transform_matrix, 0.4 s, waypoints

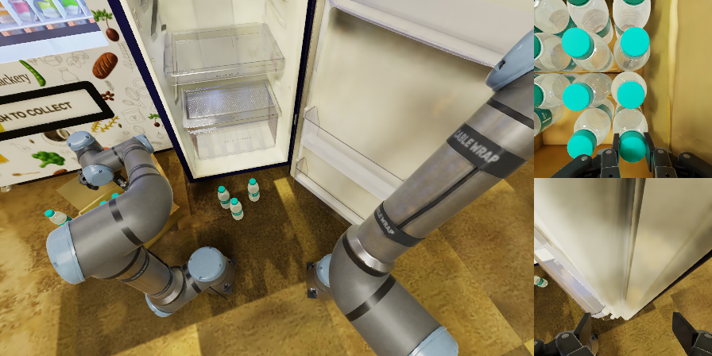R 151 -451 723, 48 1 -88, -1 -100 -2, 88. L 311 643 166, 0 0 -100, 61 79 0, 30. Camera -179 -5 1087, 52 4 -85, 5 -100 -1
right matrix: 0.877 -0.011 0.480 0.151 -0.018 -1.000 0.009 -0.451 0.480 -0.016 -0.877 0.723; gripper: 0.088
left matrix: -0.795 0.607 -0.005 0.311 0.607 0.795 0.004 0.643 0.006 0.000 -1.000 0.166; gripper: 0.030

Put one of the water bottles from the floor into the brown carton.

left matrix: -0.795 0.607 -0.001 0.311 0.607 0.795 0.004 0.644 0.003 0.002 -1.000 0.162; gripper: 0.020
